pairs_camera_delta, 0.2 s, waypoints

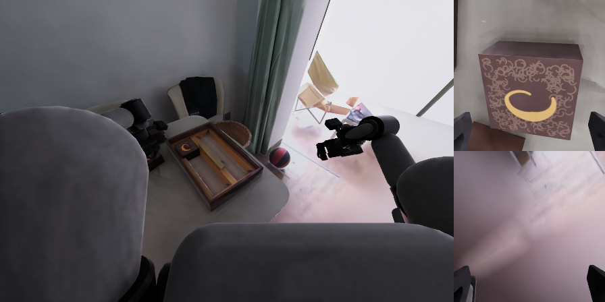R 421 8 624, 17 29 94, 97 -20 -11, 89. L -337 -1 643, -15 59 79, 76 59 -29, 89. Base. Camera 543, 0 -70 -72

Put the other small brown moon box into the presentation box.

R: position x=+0 y=+0 z=+0 rotation rx=+0.0 ry=-0.1 rz=+0.0 | L: position x=+3 y=+0 z=+1 rotation rx=+0.0 ry=+0.1 rz=-0.1 grip=+1
